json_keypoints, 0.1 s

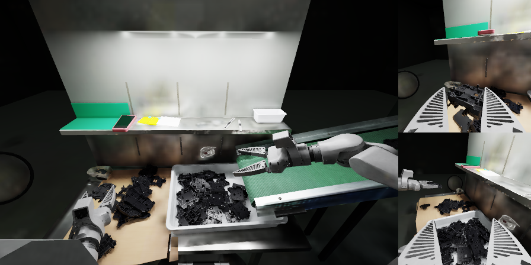R 261 -139 334, 33 84 -42, 94 -33 8, 120. L 203 415 227, 91 36 -19, 36 -93 -5, 83. Base. Camera -233 23 759, 86 -1 -50, 0 -100 0
{"right": {"points": [221.5, -239.8, 384.8, 195.4, -115.6, 328.5, 326.7, -161.6, 339.3]}, "left": {"points": [93.5, 372.1, 249.3, 221.5, 367.2, 224.3, 184.8, 463.1, 229.2]}, "base": [0.0, 0.0, 0.000]}

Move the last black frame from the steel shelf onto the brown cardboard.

{"right": {"points": [221.4, -239.9, 384.9, 195.4, -115.8, 328.4, 326.7, -161.7, 339.3]}, "left": {"points": [82.5, 384.6, 234.2, 209.4, 381.8, 208.3, 174.8, 473.1, 213.3]}, "base": [-0.2, 0.2, -0.001]}
